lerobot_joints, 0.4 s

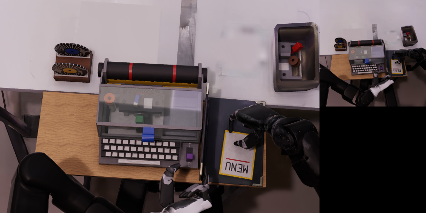R joints -44 -40 42 9 -15 10 47, 444 -221 20, -36 59 -72, 93 29 -24, 29, tips -28 90 161, -33 141 175, -34 100 113, -51 109 108, -69 116 101. L joints -68 15 -101 -29 117 -7 -59, 341 -98 137, 100 -3 -4, -4 -96 -26, 54, tips -11 99 154, -11 178 147, 8 124 97, 22 122 94, 44 125 93. Camera 157 -28 1267, 28 -1 -96, -2 -100 0
{"right_j1.pos": -43.5, "right_j2.pos": -40.3, "right_j3.pos": 41.6, "right_j4.pos": 9.3, "right_j5.pos": -14.7, "right_j6.pos": 10.3, "right_j7.pos": 47.4, "right_grip.pos": 45, "right_thumb_x.pos": -28.3, "right_thumb_y.pos": 90.0, "right_thumb_z.pos": 161.2, "right_index_x.pos": -32.7, "right_index_y.pos": 140.7, "right_index_z.pos": 175.4, "right_middle_x.pos": -34.5, "right_middle_y.pos": 99.7, "right_middle_z.pos": 112.9, "right_ring_x.pos": -50.7, "right_ring_y.pos": 108.5, "right_ring_z.pos": 108.0, "right_little_x.pos": -69.5, "right_little_y.pos": 116.0, "right_little_z.pos": 100.9, "left_j1.pos": -68.2, "left_j2.pos": 15.1, "left_j3.pos": -101.3, "left_j4.pos": -28.8, "left_j5.pos": 116.7, "left_j6.pos": -7.5, "left_j7.pos": -58.6, "left_grip.pos": 90, "left_thumb_x.pos": -11.1, "left_thumb_y.pos": 99.2, "left_thumb_z.pos": 154.3, "left_index_x.pos": -10.8, "left_index_y.pos": 177.7, "left_index_z.pos": 147.4, "left_middle_x.pos": 7.6, "left_middle_y.pos": 123.8, "left_middle_z.pos": 97.0, "left_ring_x.pos": 22.5, "left_ring_y.pos": 122.4, "left_ring_z.pos": 93.5, "left_little_x.pos": 44.0, "left_little_y.pos": 125.0, "left_little_z.pos": 93.5}

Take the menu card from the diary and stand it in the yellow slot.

{"right_j1.pos": -45.3, "right_j2.pos": -39.0, "right_j3.pos": 40.9, "right_j4.pos": 12.4, "right_j5.pos": -15.1, "right_j6.pos": 10.1, "right_j7.pos": 46.2, "right_grip.pos": 43, "right_thumb_x.pos": -28.3, "right_thumb_y.pos": 90.0, "right_thumb_z.pos": 161.2, "right_index_x.pos": -32.7, "right_index_y.pos": 140.8, "right_index_z.pos": 175.4, "right_middle_x.pos": -34.4, "right_middle_y.pos": 99.7, "right_middle_z.pos": 112.8, "right_ring_x.pos": -50.7, "right_ring_y.pos": 108.5, "right_ring_z.pos": 108.0, "right_little_x.pos": -69.5, "right_little_y.pos": 116.0, "right_little_z.pos": 100.9, "left_j1.pos": -68.2, "left_j2.pos": 15.1, "left_j3.pos": -101.3, "left_j4.pos": -28.8, "left_j5.pos": 116.7, "left_j6.pos": -7.5, "left_j7.pos": -58.6, "left_grip.pos": 98, "left_thumb_x.pos": -11.0, "left_thumb_y.pos": 99.8, "left_thumb_z.pos": 154.2, "left_index_x.pos": -10.7, "left_index_y.pos": 177.0, "left_index_z.pos": 147.5, "left_middle_x.pos": 7.6, "left_middle_y.pos": 123.8, "left_middle_z.pos": 97.0, "left_ring_x.pos": 22.5, "left_ring_y.pos": 122.4, "left_ring_z.pos": 93.5, "left_little_x.pos": 44.0, "left_little_y.pos": 125.0, "left_little_z.pos": 93.4}
